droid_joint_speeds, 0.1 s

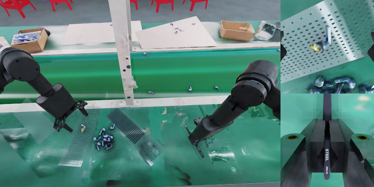R joints -32 67 31 -82 58 100 27, 483 -264 37, 1 1 -100, 35 -94 0, 4. L joints -137 -89 134 -65 -43 98 -97, 558 239 39, -10 -16 -98, 84 -55 0, 76. Torso joints 124. Base. Camera 309 -44 613, 58 1 -81, 1 -100 -1

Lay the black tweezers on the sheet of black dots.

[0.10, 0.55, 0.18, 0.74, -0.29, -0.15, -0.50, 1.00, 0.00, 0.00, 0.00, 0.00, 0.00, 0.00, 0.00, 0.00, 0.000, 0.000, 0.000, 0.00]
